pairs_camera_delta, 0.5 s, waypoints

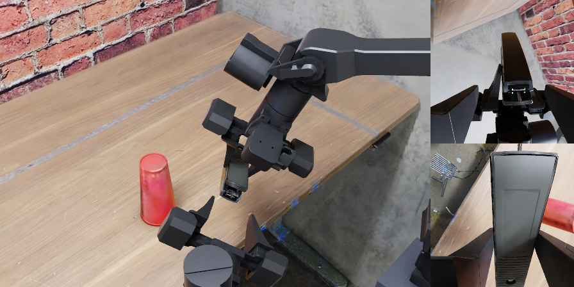R 41 40 804, -42 69 59, -89 -45 -11, 33. L 25 106 741, 19 -63 75, -89 -43 -14, 65. Camera 724, 0 -76 -65

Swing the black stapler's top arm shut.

R: position x=-1 y=+3 z=+10 rotation rx=+0.2 ry=-1.7 rz=+0.8 grip=-33 | L: position x=+0 y=+0 z=+0 grip=+1
